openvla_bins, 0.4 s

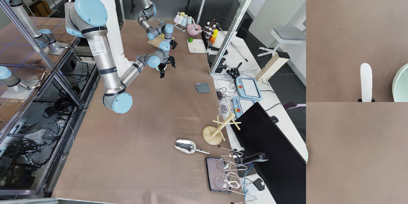R 65 -252 1166, -5 42 91, 17 90 -41, 87. L 148 -518 1464, 0 56 83, -52 71 -48, 14. Camera 1005, 1 -57 -82

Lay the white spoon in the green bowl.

128 128 128 128 128 128 254 113 161 84 122 130 125 1
